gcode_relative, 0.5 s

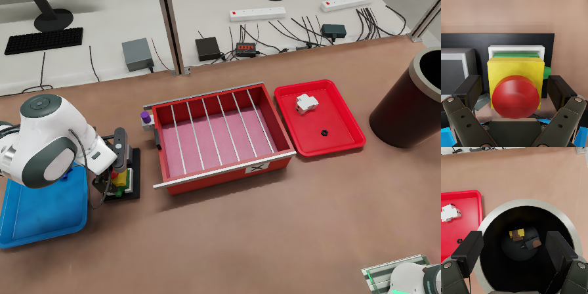R 543 -770 359, 50 -6 -86, -11 -99 0, 82. L 499 263 76, 1 0 -100, -100 7 -1, 83. Camera 143 -7 790, 47 -10 -88, -22 -98 -1

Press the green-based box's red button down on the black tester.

T1 G91 G1 X0.0 Y0.0 Z0.0 A0.0 B0.0 C0.0 S82.6
T2 G91 G1 X0.1 Y1.0 Z33.9
